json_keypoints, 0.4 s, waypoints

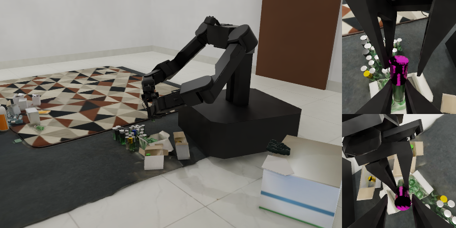R 441 -21 260, 8 67 -74, 95 -27 -15, 37. L 446 2 230, 0 -84 -55, -100 1 -1, 17. Camera 954 1681 879, -33 -88 -34, -94 35 0
{"right": {"points": [431.5, -101.1, 349.1, 413.7, -13.3, 264.2, 467.9, -28.8, 256.0]}, "left": {"points": [446.2, 102.7, 295.5, 427.3, 2.4, 229.6, 464.3, 2.0, 230.0]}}

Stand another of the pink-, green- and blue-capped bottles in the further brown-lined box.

{"right": {"points": [427.6, -121.1, 319.9, 407.7, -17.8, 252.4, 475.7, -31.7, 246.9]}, "left": {"points": [447.5, 112.9, 279.1, 431.9, 4.4, 227.9, 462.5, 4.3, 228.1]}}
